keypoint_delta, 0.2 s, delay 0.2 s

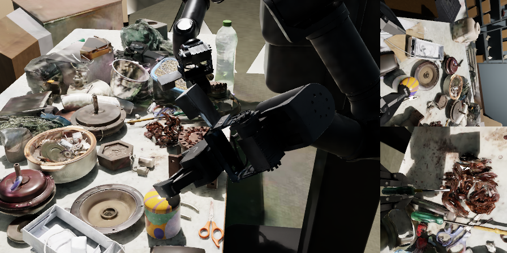R 40 668 1237, 12 98 15, -39 -9 92, 16. L -42 492 641, -72 60 34, 43 2 90, 107. Camera 741, 0 51 86, 100 0 0

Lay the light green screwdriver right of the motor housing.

R522514471493499506497505470
